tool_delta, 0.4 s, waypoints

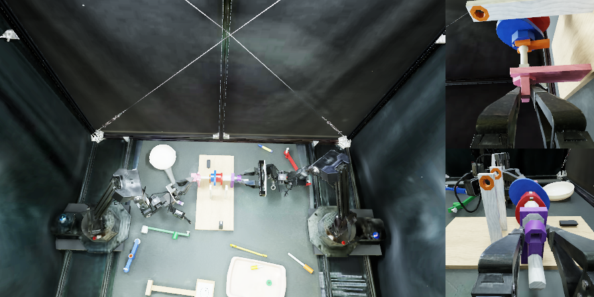R 101 1160 417, -100 0 1, 1 -1 100, 22. L -101 1161 412, 83 -2 56, 0 100 4, 10. Camera 1249, 2 90 43, 100 -2 0

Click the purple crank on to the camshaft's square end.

R500500514500501500478 L500500501500500500490
